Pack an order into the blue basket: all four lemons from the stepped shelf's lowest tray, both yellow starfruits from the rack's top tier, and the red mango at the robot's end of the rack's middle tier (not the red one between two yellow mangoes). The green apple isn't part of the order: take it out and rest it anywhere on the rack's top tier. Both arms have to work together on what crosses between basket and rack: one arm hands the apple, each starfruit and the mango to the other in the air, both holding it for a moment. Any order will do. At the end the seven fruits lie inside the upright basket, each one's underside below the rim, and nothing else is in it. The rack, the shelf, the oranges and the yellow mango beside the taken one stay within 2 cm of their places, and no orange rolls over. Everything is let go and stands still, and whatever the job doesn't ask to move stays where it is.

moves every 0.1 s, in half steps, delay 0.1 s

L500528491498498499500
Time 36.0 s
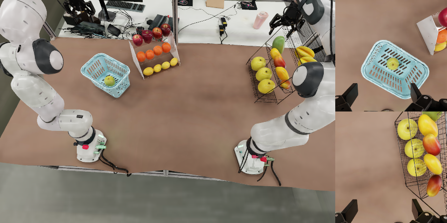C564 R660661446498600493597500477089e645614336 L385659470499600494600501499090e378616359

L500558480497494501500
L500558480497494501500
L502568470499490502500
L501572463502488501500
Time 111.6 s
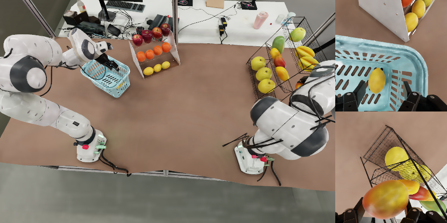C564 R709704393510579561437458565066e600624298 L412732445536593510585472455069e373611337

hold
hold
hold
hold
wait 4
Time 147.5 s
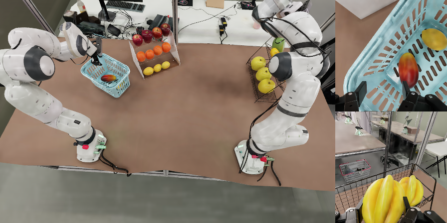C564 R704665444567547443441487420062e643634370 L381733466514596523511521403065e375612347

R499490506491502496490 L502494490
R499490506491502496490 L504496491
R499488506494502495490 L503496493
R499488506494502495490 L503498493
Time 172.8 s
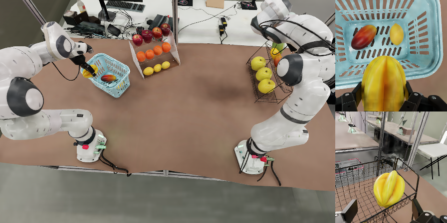C564 R700673428565545439440482422089e642624357 L379719425517599499578486439072e376612313

R523510473 L557552563501490498490
R526512472 L563556568501486498490
R524512471 L562570561499484497490
R523512473 L557582553496482498490
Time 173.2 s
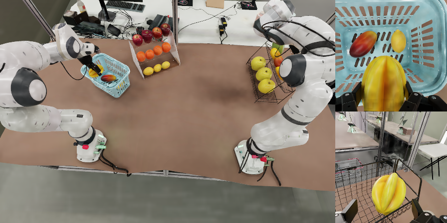C564 R703675425565545439440482422089e643622354 L386726432515599499580487441072e377611323

R521512474 L550586545496482498490
R520510476 L537592534496486498490
R519510478 L526596525499488497490
R518508480 L518596519502490496490
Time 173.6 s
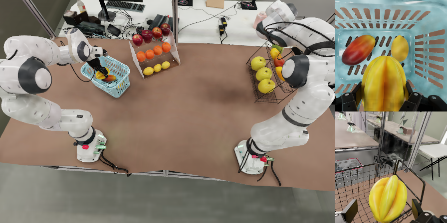C564 R707677422565545439440481422089e644621352 L391739436514599497583487446072e377611336

R515508482 L513598515502490496490
R514506484 L511602509503492497490
R511506485 L512600508503494497490
R509504491 L511572505
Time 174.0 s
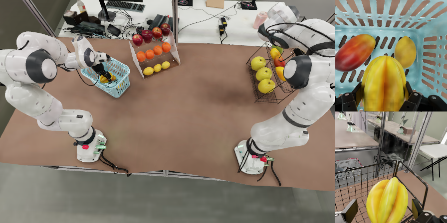C564 R709678419565545439440481422089e644620350 L392753438514599497585486449072e378612347

R506504492 L509562504
R505506494 L508554506
R505506494 L506550507506500496490
R505506494 L506548505
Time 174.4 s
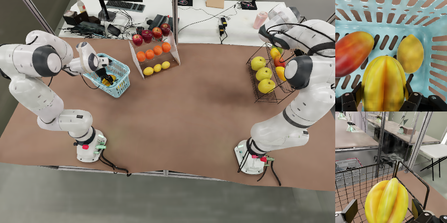C564 R710679418565545439441481422089e645619349 L392763438515599496585486450072e378615356

R504504495 L505542504
R504502495 L505532504
R502502495 L504524506
R502504495 L504522506
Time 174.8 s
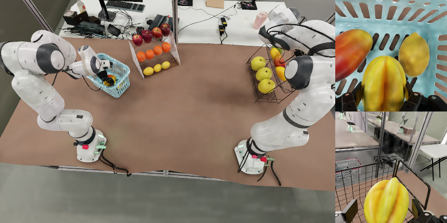C564 R710680418565545439441481422089e645619349 L392768437515599496585485449072e378616361

R504504495 L504520506
R504506495 L504522506
R504506495 L503524508
R504504495 L503520508
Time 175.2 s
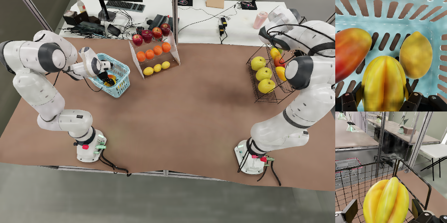C564 R711680417565545439441481422089e645619348 L393771437515599496585485449072e378617363

R502502496 L503514508
L502508510
L502504510
L502502510
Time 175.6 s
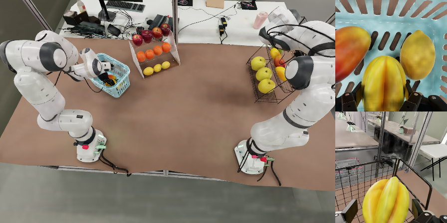C564 R711681417565545439441481422089e645619348 L393773437515599496585485449072e378618365

L502502510
L502502510
L502502510
L502502505
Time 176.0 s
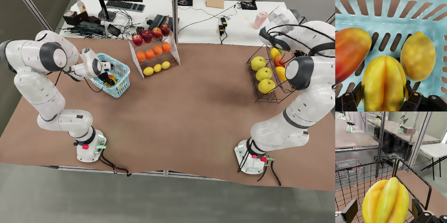C564 R711681417565545439440482422089e645619348 L393773438516599497585485449072e379618365

hold
hold
hold
hold
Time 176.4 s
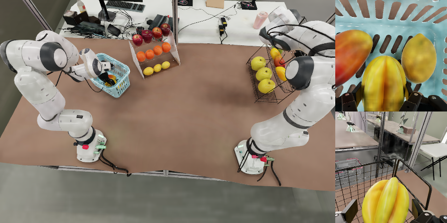C564 R711681417565545439440482422089e645619348 L393773438516599498585485449072e379618365

R500500500500500500460 L501500498500500500516
R500500500500500500460 L499500497499500502516
R500500500500500500460 L499500497499500502516
R500500500500500500460 L497500497499500502510
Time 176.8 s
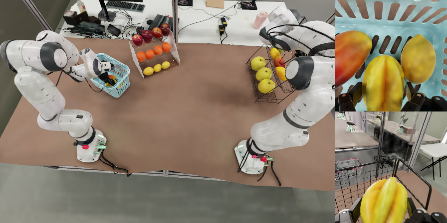C564 R711681417565545439440482422074e645619348 L393773439516599499585485449082e379618365

R500502500500500500460 L496500498
R500502500500500500460 L495500498
R500500500500500500460 L495500498
L495500498
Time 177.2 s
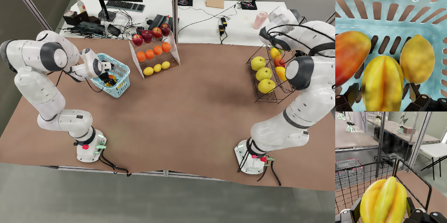C564 R711681417565545439440482422073e645619348 L393773438516599498585485449087e379618365

L495500498
L495500498
L495500498
R496490505 L495470498
R493480510 L496440498
R491478509 L499434497
R489468515 L501410494
R485462518 L501398492
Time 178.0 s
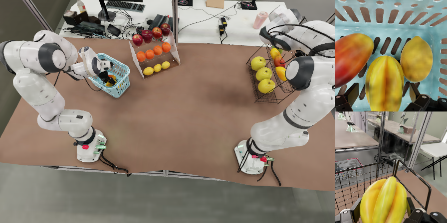C564 R711680417565546440440482422073e645619347 L393769439515599499584486448087e379617361

R483456519 L501388489
R479448521 L499384488
R477444521493500501490 L497384488
R477444522493500501490 L497392488
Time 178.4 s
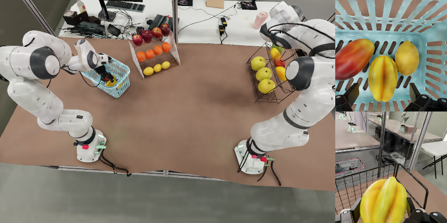C564 R710676419566547441441484421073e645618347 L393755440516599499584486448087e378613351

R479450521493502501490 L495408487
R475442526493502501490 L495402487
R471432531491502500490 L492390488
R476444529491502500490 L492412490
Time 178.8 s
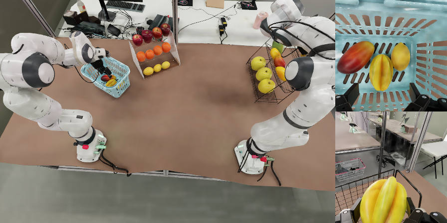C564 R708669421566547442441485421073e644619347 L394742440516599499584486448087e377611340

R480464524491502500490 L492440490
R487482518491502500490 L490470489
R492490514491504500490 L491488487
R491490511491504500490 L490492489497496503500
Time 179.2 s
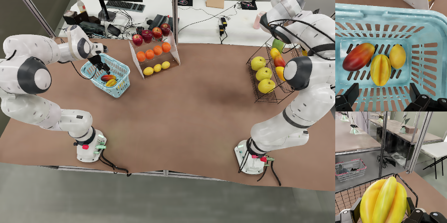C564 R706665423566547442441485420073e643619349 L394733440517599500584486448087e377610334

R491488511491504500490 L490492489
R491488509491502500490 L490494489
R491488509493502501490 L490492489
R491488509493502501490 L490492489
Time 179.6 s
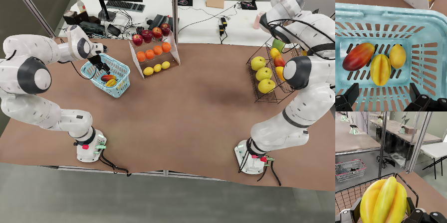C564 R706665423566547442441485421073e643620350 L394733440517599500584486448087e377610334

R491488509493502501490 L490492489
R491488509493502501490 L490492489
R491488509493502501490 L490492489
R491488509493502501490 L492492490
R491490509494502499490 L494492493
R494492508 L497494497
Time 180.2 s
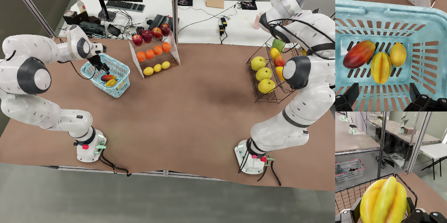C564 R705664423566547441441483421073e643620350 L393733439516599499585486449087e377610334

R497496507
R498496504
R499496502
R500494500
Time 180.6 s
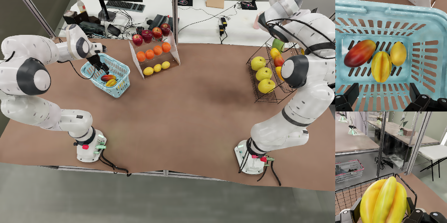C564 R705664424566545440440482422073e643621352 L393732438516599499585486449087e377610333

R500494500
R500496500
hold
hold
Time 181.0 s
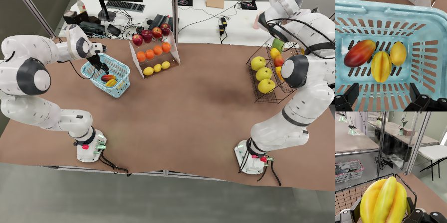C564 R705663424565545440440482422073e643621352 L393732438516599499585486449087e377610333

hold
hold
R482494505500490509490 L511496501501504498500
R465490510501482516490 L524490500500508496500
R442486516504470524490 L541482501501514492500
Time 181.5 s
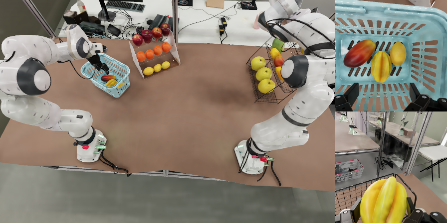C564 R704663425566546440442480421073e643621352 L393732438515599499585486449087e377610333

R429484516507464532490 L557472506503518488500
R421488515509460537490 L570464510505522485500
R420492512510458540490 L576460511506524483500
R420500507510458542490 L579458510506524483500
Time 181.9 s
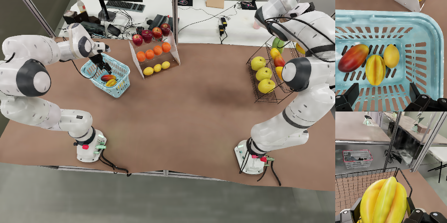C564 R694659429568555451458474413073e641619347 L399730438518598498581485443087e378610332

R420506507508458541490 L579458510506524483500
R417510508508458541490 L579456510506524483500
R414514509508458541490 L579456510506526481500
R412516510508458541490 L579456510505524480500
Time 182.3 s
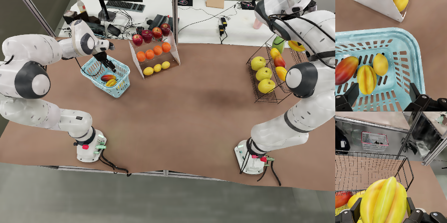C564 R682657432564569466483470406073e640615339 L409724439522597499574482435087e378610331

R410516510506460540490 L577456509504524482500
R408516509506460540490 L577456509504524482500
R407518511508460541490 L579456510506524483500
R405520510507462543490 L579456510506522483500
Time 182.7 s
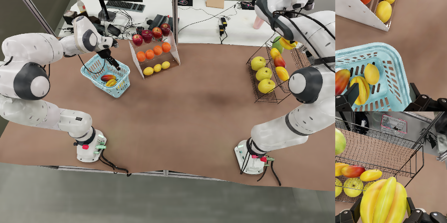C564 R669657436556580479508470405073e639614334 L419719439528596498566479428087e378610331

R404520509507462543490 L579456510504522482500
R403522511507464543490 L578456511503522484500
R401522510507464543490 L578456511503522484500
R400524512507466543490 L577458513503520484500
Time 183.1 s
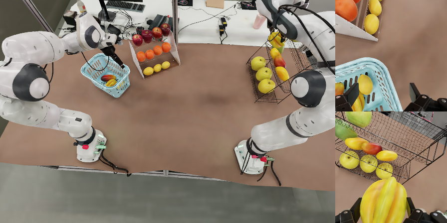C564 R655658439541591490533475409073e639613330 L429713439532595497558478422087e378610331

R398526511507466543490 L579460514503520484500
R428522504507478534490 L561472515502516486500
R428522503507478534490 L561474517502516486500
R421522504506476536490 L563472516500518485500
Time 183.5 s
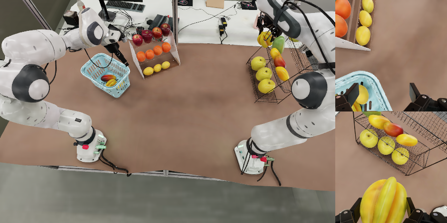C564 R642660442526597496551483416073e639612329 L437707439535593497552478418087e379610331

R436520501506482529490 L554478516500514487500
R429522501506482531490 L561474517501516487500
R420524503506480536490 L567472517502516486500
R432520500506484531490 L559476516501514487500
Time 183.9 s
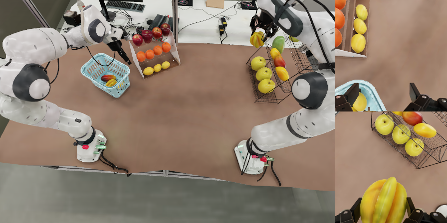C564 R632662444512599498563491423073e639612328 L443704439538592496547477415087e379610332

R428522500507484534490 L561474515500516487500
R420524503508480536490 L566472515500516487500
R432520500506486531490 L556476517500514487500
R428522500507484534490 L562474517501516487500
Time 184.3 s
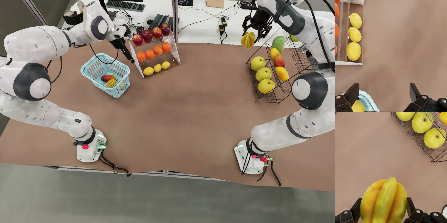C564 R621665445498600500573501432073e639612328 L450700439540591494542476412087e380610333

R419524500505482537490 L565472516502516486500
R432522500505488533490 L559476516501514487500
R428524500505488533490 L561474515500514487500
R420526503506484536490 L566472515500516485500
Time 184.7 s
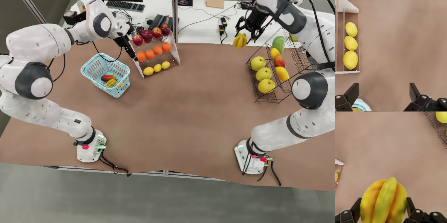C564 R610667446483599499579513441073e639612328 L456696439542591494537477410087e381611335

R430524503506488531490 L559476516500514487500
R426526504507488534490 L563474516500516487500
R419528505505486537490 L566472515501516487500
R431524502505490533490 L559476516501514487500
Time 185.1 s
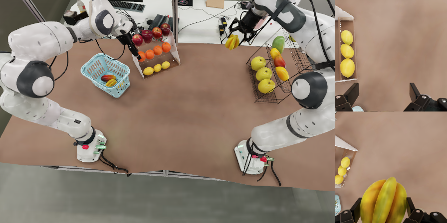C564 R599670446469595498583526451073e639613329 L462692439544589492532476408087e382611337

R428526503504490535490 L563474516500514487500
R420526501505488537490 L566472515500516485500
R431522502505492533490 L559476516500514487500
R428524500505490533490 L563476516501516487500
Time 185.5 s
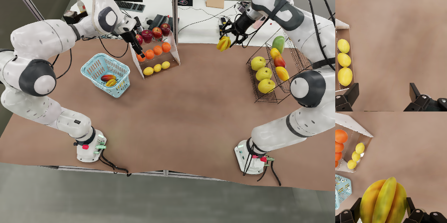C564 R587673446455589495583540461073e638613331 L469688439546588491527477407087e383611340

R421526499506490536490 L568474515501516487500
R432522500506492531490 L561478515500514487500
R428524500505492533490 L566476515500514487500
R422524497506490536490 L568474515500516485500
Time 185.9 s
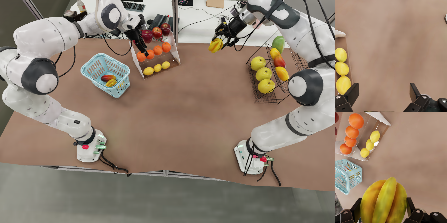C564 R576676446443582492580553471073e637614333 L475685440548587490522477405087e384612342

R435522499504494530490 L561478515500514487500
R430524499505494533490 L566478515500514487500
R422524497506492536490 L569476514500516487500
R435522497504494530490 L562480513500514487500
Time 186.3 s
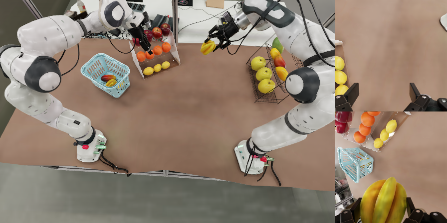C564 R565678445432572487573566481073e636615337 L482682440550586488517477404087e386612345

R431524497504494530490 L566478515501514487500
R425524496506492531490 L570478514501516487500
R435520497505496528490 L564482514501514487500
R430524495505494528490 L567482513500516487500
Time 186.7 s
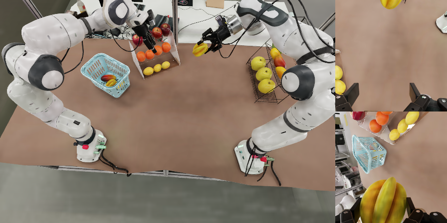C564 R553681443423561482563577491073e635616341 L489679440551585487512478403087e388613348

R426524495506492531490 L569482514500516487500
R436522495505496528490 L563484516500514487500
R432522495505494528490 L569486514500514487500
R426522495506492531490 L571486513500516487500
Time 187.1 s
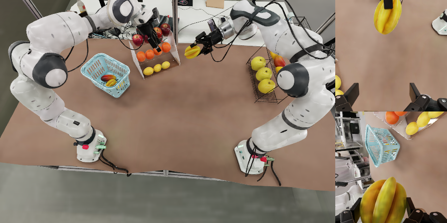C564 R542684441417551477552585501073e633618346 L495676439553584485506479402087e390614351

R436518495504494526490 L565488512500514487500
R435516497504492526490 L563498511500512487500
R439512499504492526490 L557506510501512489500
R445506501502494525490 L552510511501510489500
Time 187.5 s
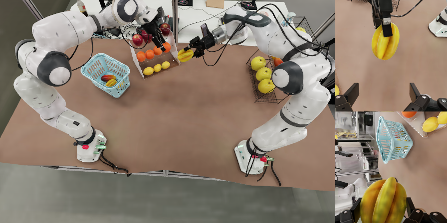C564 R532688438413541472540591510073e630621351 L502675439554583483502479402087e392616355

R453506503500496520490 L548510511501508489500
R461504504499498517490 L542510515501506489500
R469500506498498514490 L536510517502504490500
R473498507496500514490 L534510518502504490500
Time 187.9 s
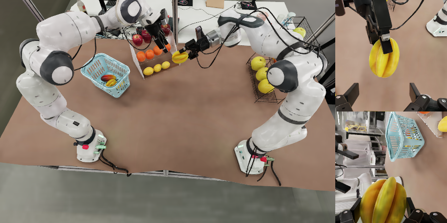C564 R524689437412533467530594516073e629624355 L506677438554582481499479402087e394617357

R477498507497500512490 L532508517501502492500
R479498508496502509490 L530508516501502492500
R480500506496502509490 L530508516501502492500
R480498506494502508490 L530510516501502492500
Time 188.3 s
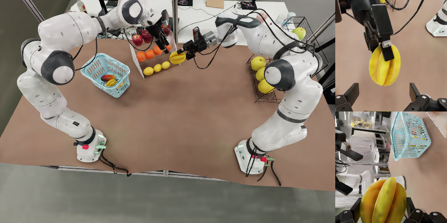C564 R521690436411530465524595519073e627626358 L507678438554582481498478402087e394617357

R483498508494504508490 L530508516501502492500
R490498508493504506490 L527506517501502492500
R493498510492506503490 L525504518502502490500
R498496510492506503490 L524502520502502490500
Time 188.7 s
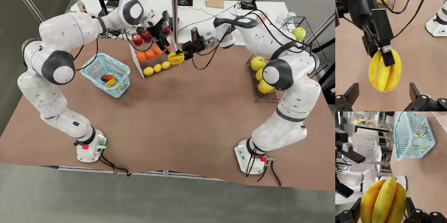C564 R519690436411528463521595521073e627627360 L507679437554582481498478402087e395617358

R499494508492508503490 L525502518502502490500
R499494508491508500490 L523502517501502492500
R499496508491508500490 L523502517501502492500
R499496508491508500490 L523502517501502492500
R499496506491508500490 L523502517501502492500
R499496506491508500490 L523502517501502492500
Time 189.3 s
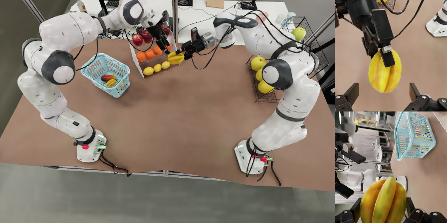C564 R518690436411527463521596521073e627628360 L508679438554582481498479402087e395617358

R501496507491508500490 L522502514501502492500
R500496509491508500490 L517502512501502494500
R500496509491508500490 L507502508
R500496509491508500490 L502498505
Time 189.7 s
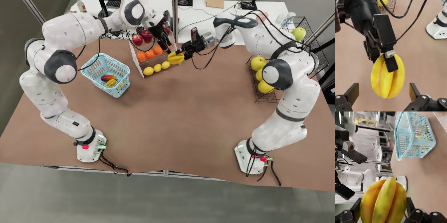C564 R518690436411527463521596521073e627628360 L510680439556581481497479402087e396618359

R501496507491508500490 L501496503
R501496507491508500490 L501496503
R501498507491506500490
R501500507491506500490
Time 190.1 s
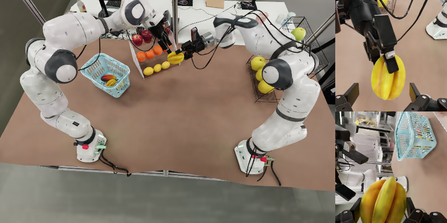C564 R518690436411527463520596521073e627628360 L511679439556580481496479402087e396618360

R502500505491506500490
R502498505492506499490
R502498505492506499490
R502496505492506499490
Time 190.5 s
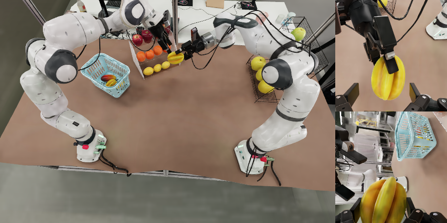C564 R518690436411527463520596520073e627628360 L511679440557580481496479402087e396618360

R502496505492506499490
R502496505492506499490
R502496505492506499490 L509520495504502502500
R502496505492506499490 L520542489505506504500
R502498505494506499490 L528558486505506504500
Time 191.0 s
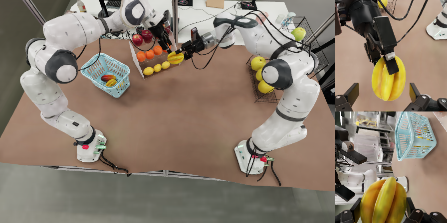C564 R518690436411526463520596520073e627628360 L512680440557580481496480402087e396619360

R502500505496506500490 L528564486504506506500
R505502504 L523560488504504506500
R505504502 L510542493504502506500
R505504502 L505532494505500504500
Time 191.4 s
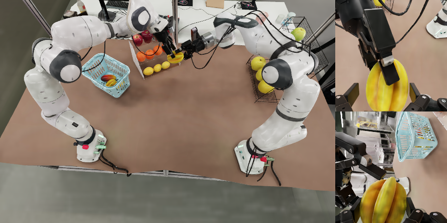C564 R518689437410525464520596518073e627628360 L517687438556580480493480402087e399620362

R505504502 L501526494505500504500
R504506502 L499526493505500504500
R504506502 L499524493
R504506502 L499524493
